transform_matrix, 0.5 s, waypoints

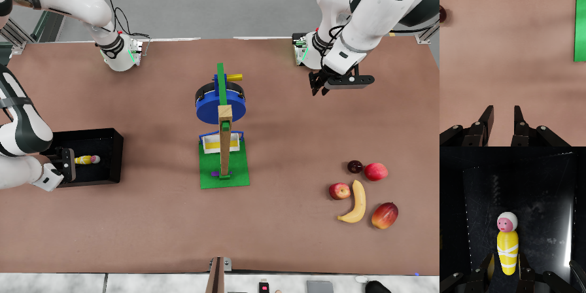R 588 -602 95, -36 -3 -93, 93 7 -36, 36. L 395 363 316, -1 0 -100, 1 -100 -1, 29. Camera 819 26 939, -33 -2 -94, 0 100 -2
right matrix: -0.074 0.931 -0.359 0.588 0.997 0.066 -0.032 -0.602 -0.006 -0.360 -0.933 0.095; gripper: 0.036
left matrix: 1.000 0.013 -0.008 0.395 0.013 -1.000 0.005 0.363 -0.008 -0.005 -1.000 0.316; gripper: 0.029

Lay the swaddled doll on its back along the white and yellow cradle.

right matrix: -0.071 0.931 -0.358 0.585 0.998 0.065 -0.027 -0.601 -0.002 -0.359 -0.933 0.095
left matrix: 1.000 0.014 -0.008 0.395 0.014 -1.000 0.004 0.363 -0.008 -0.004 -1.000 0.316
